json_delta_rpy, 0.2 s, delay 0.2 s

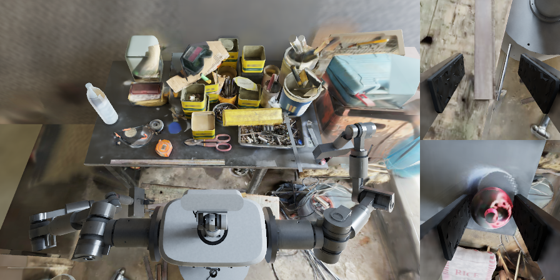R 424 -589 19, 0 1 -100, 18 -98 -1, 41. L 237 381 -271, 6 -48 -88, -99 -13 0, 55. Camera -109 -4 1235, 47 2 -88, 1 -100 -1

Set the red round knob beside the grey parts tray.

{"right": {"position": {"x": 5.5, "y": 17.0, "z": 20.4}, "grip": 0.00}, "left": {"grip": 0.57}}
